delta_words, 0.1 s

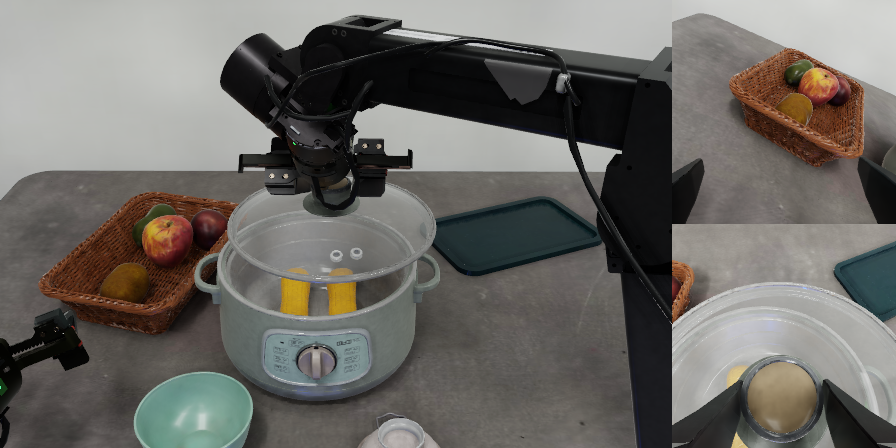R -6 343 672, 6 70 71, 100 -2 -7, 46. L -323 464 564, -1 23 97, 93 -37 10, 88. Camera 581, 0 50 86, 100 0 0

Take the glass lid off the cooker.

R right 35 up 4 near 10 tipaway 0 close 46
